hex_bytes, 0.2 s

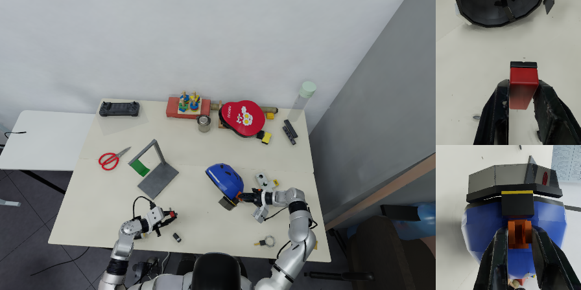R 115 916 275, -84 51 17, -49 -86 12, 19. L -160 925 204, 78 47 40, 46 -1 -89, 20. Camera 1061, 2 87 49, 100 -2 0

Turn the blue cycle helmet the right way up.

8568568047967EC9C9EBA800800800800800800EC4
